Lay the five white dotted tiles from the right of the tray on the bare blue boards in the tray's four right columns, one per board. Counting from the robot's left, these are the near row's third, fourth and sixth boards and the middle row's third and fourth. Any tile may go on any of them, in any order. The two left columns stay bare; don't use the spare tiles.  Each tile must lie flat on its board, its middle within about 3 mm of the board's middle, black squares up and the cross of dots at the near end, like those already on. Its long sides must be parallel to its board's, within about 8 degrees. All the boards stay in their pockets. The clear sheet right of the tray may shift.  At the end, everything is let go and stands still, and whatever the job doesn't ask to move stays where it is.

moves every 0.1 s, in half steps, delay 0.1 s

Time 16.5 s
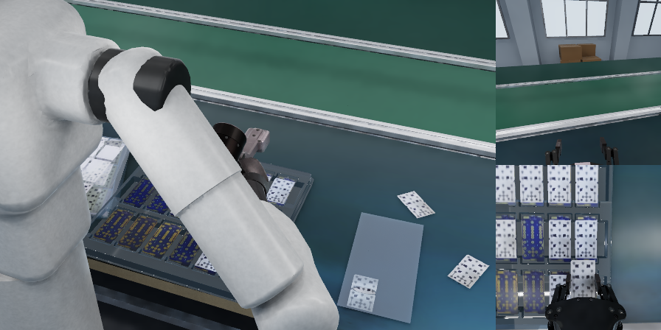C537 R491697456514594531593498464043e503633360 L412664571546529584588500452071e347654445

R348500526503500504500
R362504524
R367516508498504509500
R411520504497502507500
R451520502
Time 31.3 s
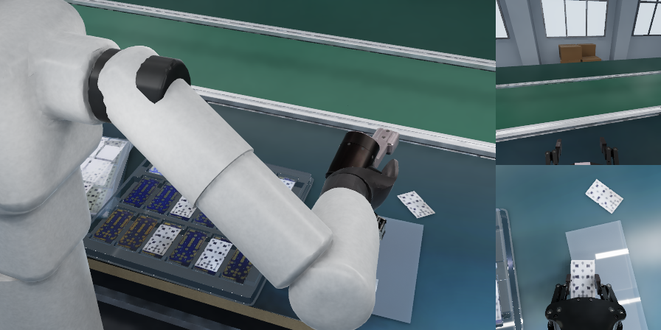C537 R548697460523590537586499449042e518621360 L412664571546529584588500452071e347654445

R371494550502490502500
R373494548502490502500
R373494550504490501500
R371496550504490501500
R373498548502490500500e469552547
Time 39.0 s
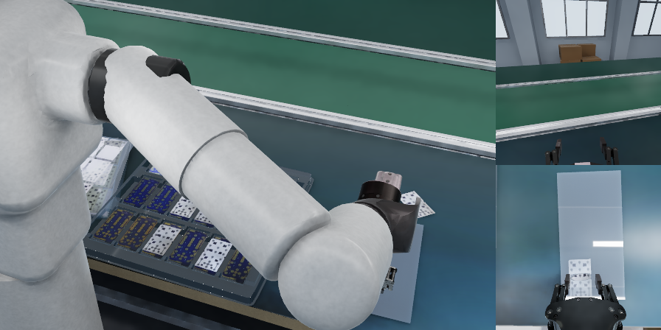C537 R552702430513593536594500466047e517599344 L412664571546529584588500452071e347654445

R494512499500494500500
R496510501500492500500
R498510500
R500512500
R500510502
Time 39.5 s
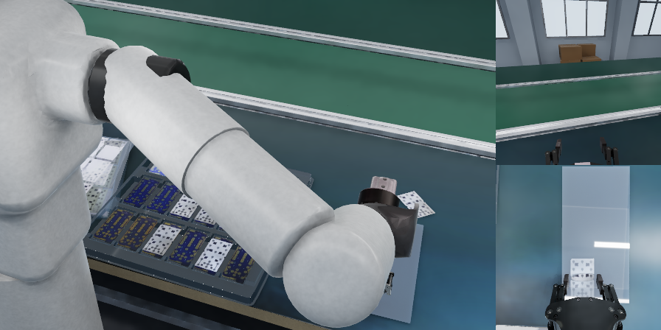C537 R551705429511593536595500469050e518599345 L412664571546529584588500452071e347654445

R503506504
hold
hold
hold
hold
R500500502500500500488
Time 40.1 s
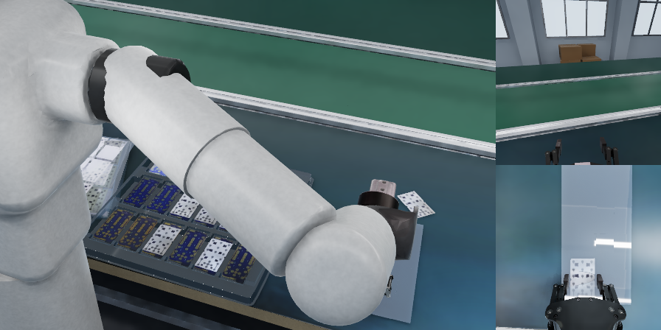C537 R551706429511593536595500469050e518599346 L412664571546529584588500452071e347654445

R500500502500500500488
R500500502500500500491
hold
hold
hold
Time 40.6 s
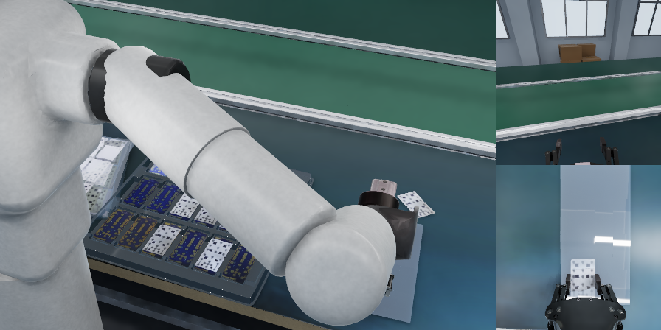C537 R551706430512593536595500469043e518599346 L412664571546529584588500452071e347654445

R498500500500500500506
R491484504
R485470505
R441462520
R400462532502502500500
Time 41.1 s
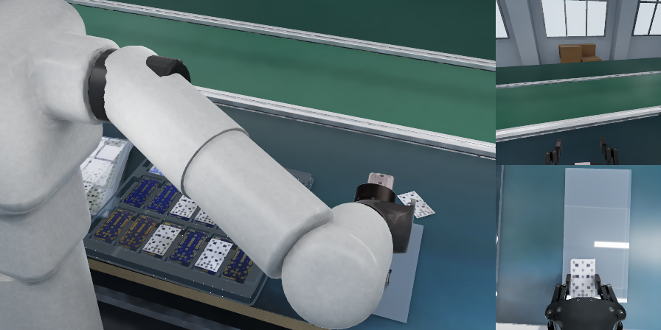C537 R547701431513593535595499468043e515601344 L412664571546529584588500452071e347654445

R370470544
R365478547502502502500e462558491
R362486552e464574503
R359488559
R360492557505500503500
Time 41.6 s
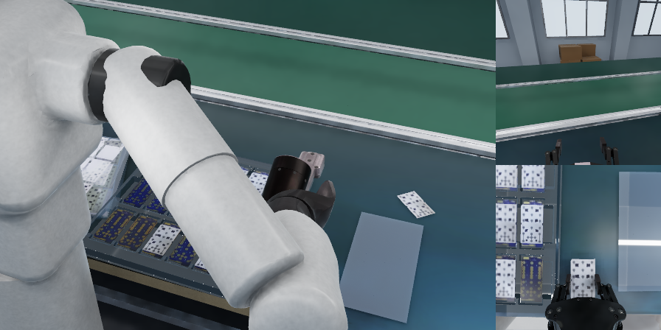C537 R515697440514593534594498466043e506613343 L412664571546529584588500452071e347654445

R358494557
R358496557505502503500
R357496559
R370500555e436588556
R385504547e437570551
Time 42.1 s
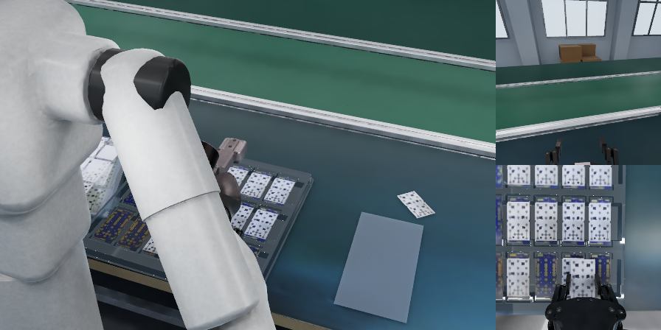C537 R482698452514593535594499465043e494634351 L412664571546529584588500452071e347654445

R427512531502500502500
R455516519
R487510509
R497502505
R501498504
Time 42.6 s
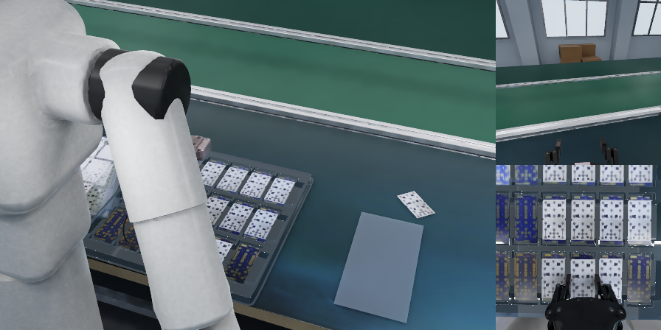C537 R471701455513593535594500465043e487642357 L412664571546529584588500452071e347654445

R501498504
hold
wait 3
R500504500
R500506500
R498508500
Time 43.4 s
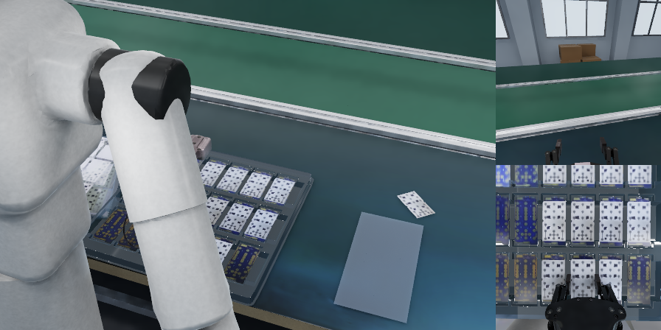C537 R471701456513592536593500464043e486642357 L412664571546529584588500452071e347654445

R498506500e485504499
R500504498e485502497
R497504496
R499502496
hold
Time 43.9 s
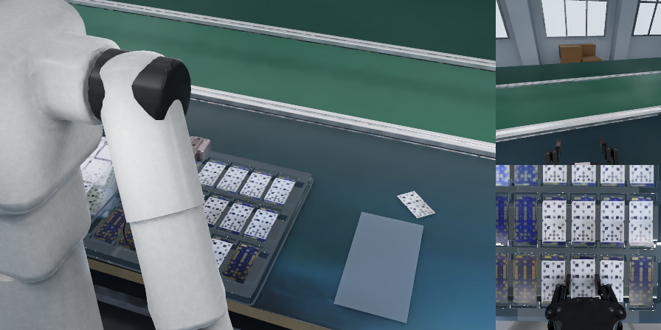C537 R471702456513592536594500465043e485642357 L412664571546529584588500452071e347654445

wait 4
R500500500500502500514
hold
hold
R502500500500500500491
R502500500500500500490
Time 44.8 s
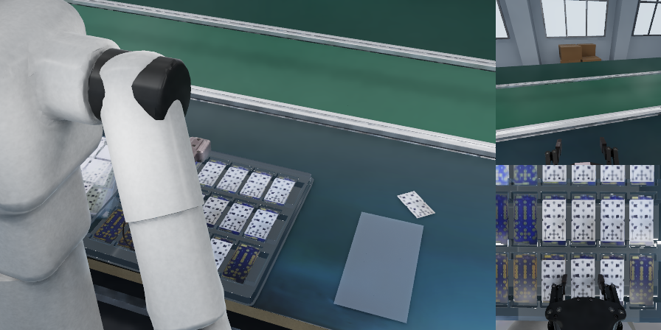C537 R471702456513592536593500464052e484642357 L412664571546529584588500452071e347654445

R500500500500500500493
hold
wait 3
R500492500
R500484500
R513482505
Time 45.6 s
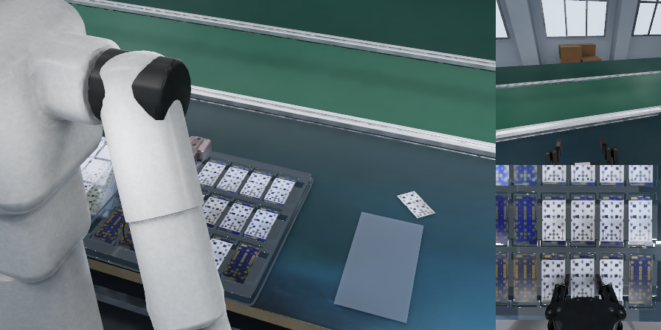C537 R471701456514593535593500464046e486642357 L412664571546529584588500452071e347654445

R526482509502498500500
R572484522505494497500
R607486534507490496500
R636488538509490494500
R640492537511488494500e622434510
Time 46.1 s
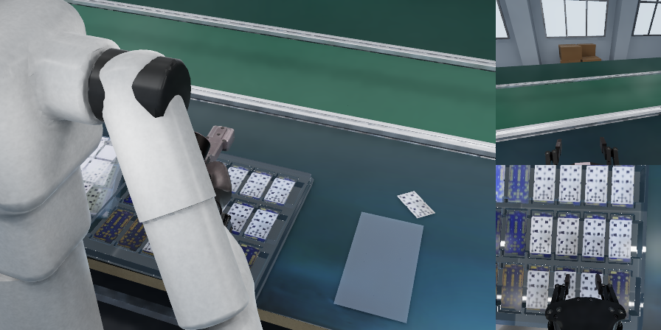C537 R488698461510591541596503471046e497636358 L412664571546529584588500452071e347654445

R642494537511490494500e619422513
R642496535509488492500
R640496535507488495500
R644496534507490495500
R644496536509490494500
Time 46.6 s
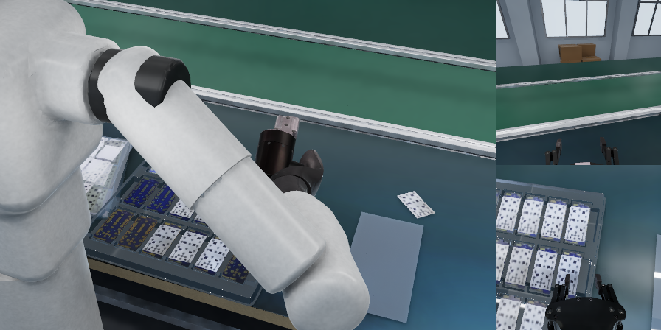C537 R520697471506587550598504482046e520620362 L412664571546529584588500452071e347654445

R642496535509490494500
R640498535509490494500
R638500536509490494500
R638500538509492496500
R638500540509492496500
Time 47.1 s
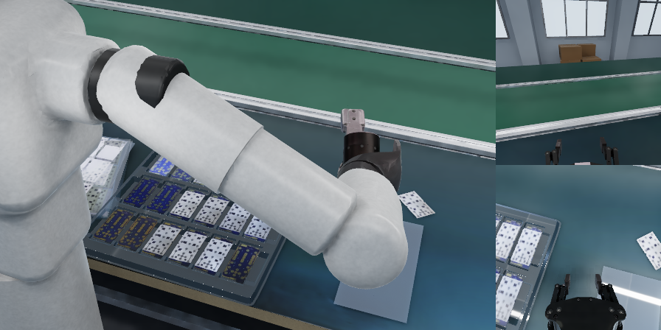C537 R553698479502582557600502494046e529614373 L412664571546529584588500452071e347654445

R639500542509492496500
R633502543510490498500
R620504541510492498500
R606508540510496500500
R567514529508498500500
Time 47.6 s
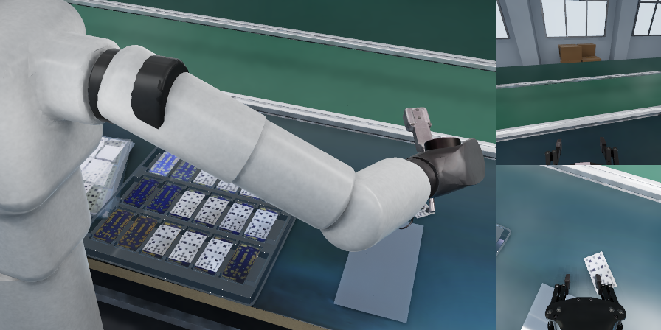C537 R583701487498578563600500504046e531619391 L412664571546529584588500452071e347654445

R537514521
R513510512
R502502508
R499498504
hold
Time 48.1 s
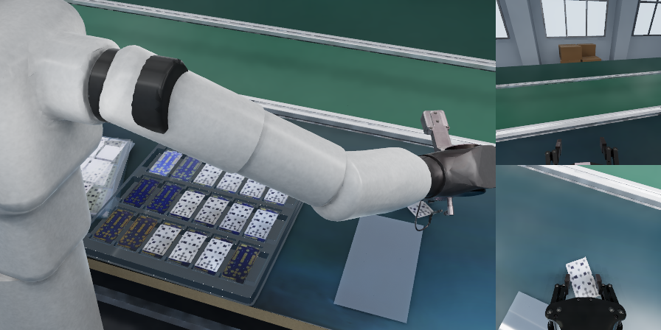C537 R588703489498577564600500503046e530621403 L412664571546529584588500452071e347654445

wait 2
R498506502500500500510
R498514502500498500510
R498516502500498500507
R500512502
R500508502
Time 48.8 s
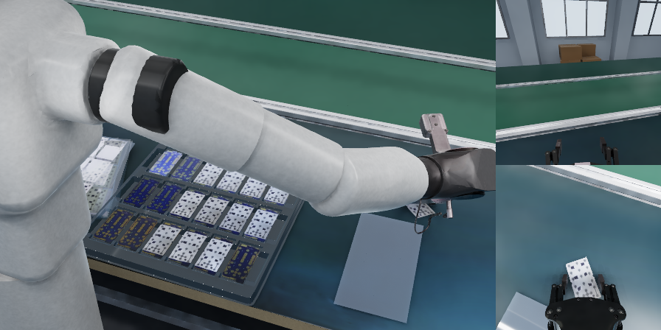C537 R588705489498577564600500504055e530621406 L412664571546529584588500452071e347654445

R500506500
hold
hold
hold
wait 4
R498502500500500500486
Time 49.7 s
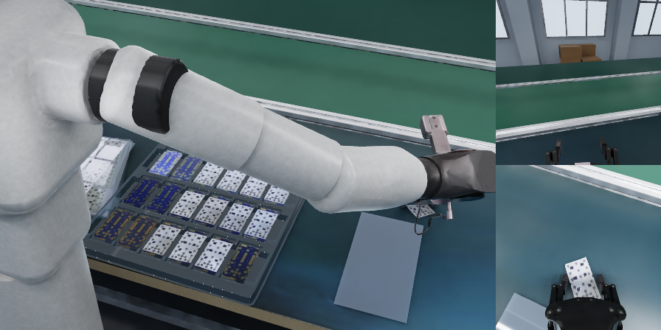C537 R588705490498576565600500504055e529621407 L412664571546529584588500452071e347654445

R498502500500500500486
R498502498500500500490
R498502498500500500495
R500502498498500500495
R500502498498502502495
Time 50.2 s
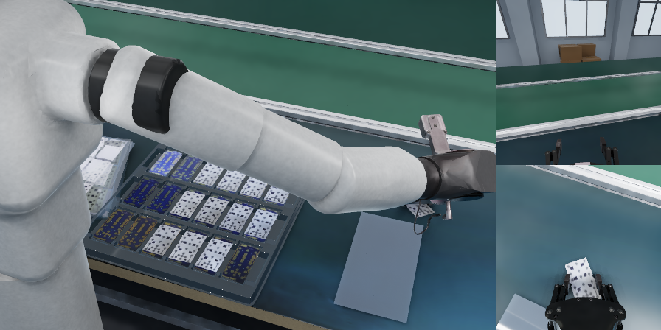C537 R588705490498576565600499504047e529621407 L412664571546529584588500452071e347654445

R500502498500502500505
hold
R499502496
R501502496
R501502496
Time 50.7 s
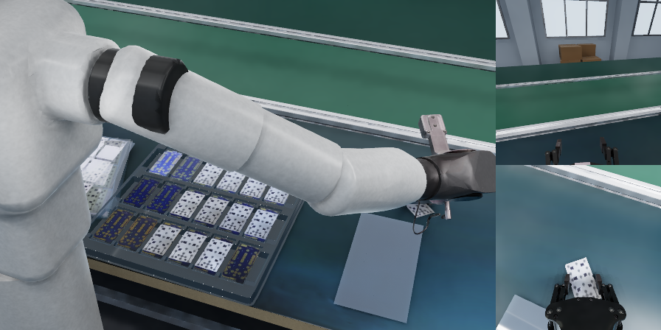C537 R588705490498576565600499504047e530621403 L412664571546529584588500452071e347654445

hold
R495486495
R488472492498502500500
R461464479502510500500
R457472480502510500500
R427480462498508500500
R405474456500518500500
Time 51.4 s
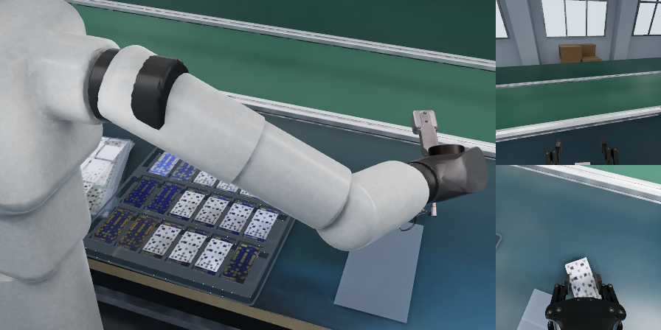C537 R579699486504576565600501493047e530618385 L412664571546529584588500452071e347654445

R384482442498520498500
R375494437498520500500
R376496439498520500500
R376498441498522500500e451504418
R376498443500522502500e434528424
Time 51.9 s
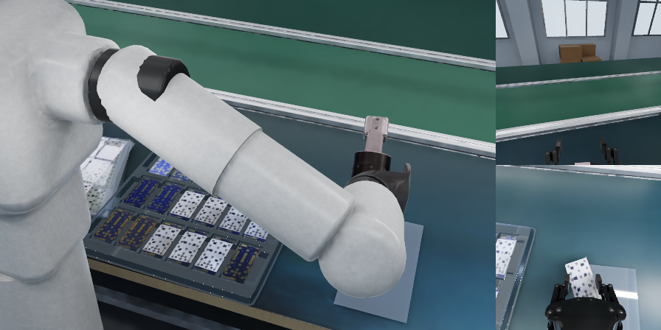C537 R552696471519577561596498472047e524612361 L412664571546529584588500452070e347654445

R375498446503524504500
R379496447502526502500
R378496449503526504500
R378498451503524504500
R380500451503524504500
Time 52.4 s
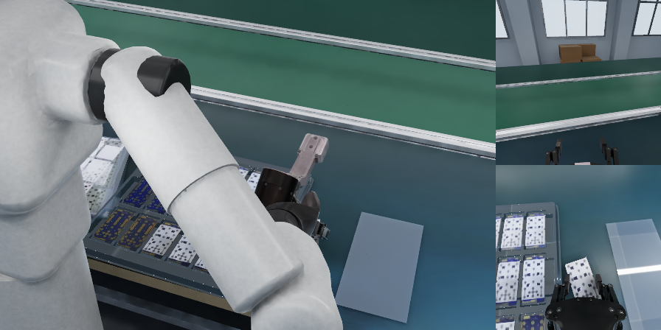C537 R523697457533576555587498451047e505619346 L412664571546529584588500452070e347654445

R378502451503526504500
R389506455501524504500
R398508461501520506500
R432510477503514504500
R459514488503508504500e460510494
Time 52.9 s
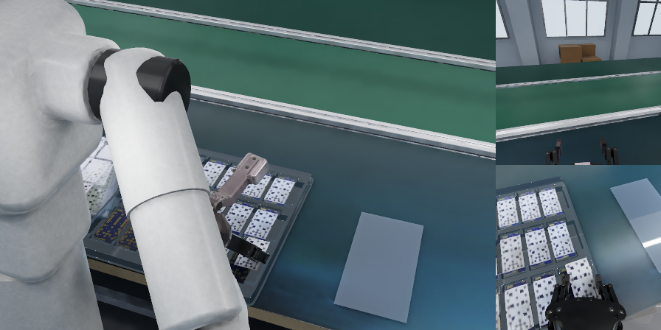C537 R498699446542577549577499436046e489624340 L412664571546529584588500452070e347654445

R487508496
R496502499
R503498504
R503498504
R503496504
R503496504
R503498504
R501498504
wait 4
R500506500
